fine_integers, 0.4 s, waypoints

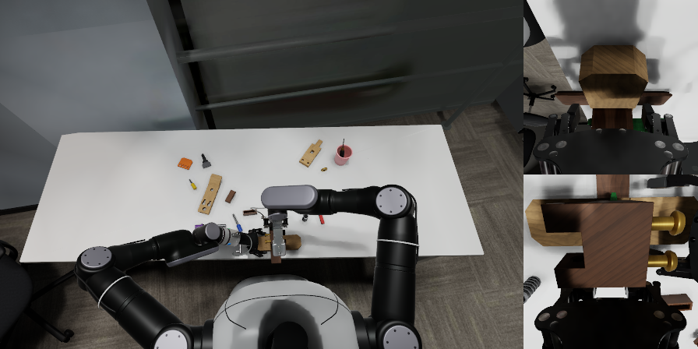R 355 -12 76, 0 0 -100, 1 100 0, 29. L 302 38 43, -1 -71 -70, 100 0 -1, 65. Camera 59 29 1159, 43 0 -90, -5 -100 -2
35542,-1221,7601,-193,-31402,30,2913,30182,3775,4302,17564,17604,-7401,6505

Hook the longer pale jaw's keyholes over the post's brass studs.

36417,-2561,10345,-3938,-30640,-5767,5940,34787,10499,6061,14257,21104,-5471,6620
